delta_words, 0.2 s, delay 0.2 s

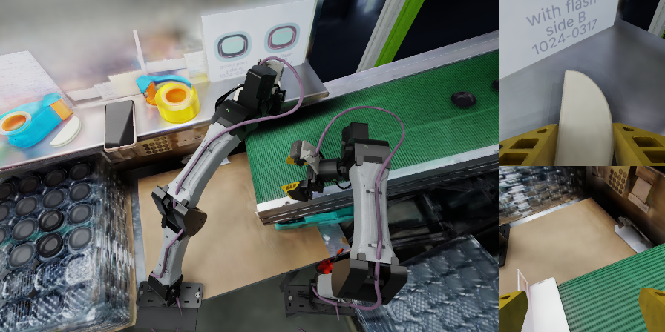R 92 610 349, -85 49 18, 21 0 98, 78. L 56 552 593, 33 43 84, 93 1 -36, 37. Camera 927, -1 85 52, 100 2 0

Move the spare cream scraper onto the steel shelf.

R tipaway 0 open 1 L down 1 near 1 tipaway 0 open 13
